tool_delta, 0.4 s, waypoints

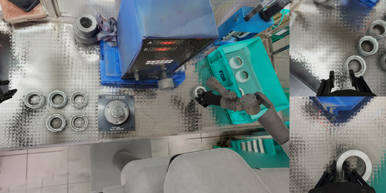R 499 838 201, -39 88 28, 57 0 82, 13. L -296 739 175, 46 77 43, 68 0 -73, 33. Camera 866, 25 94 22, 97 -25 0

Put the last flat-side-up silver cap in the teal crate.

R513501473500500500487 L501500499500500500501
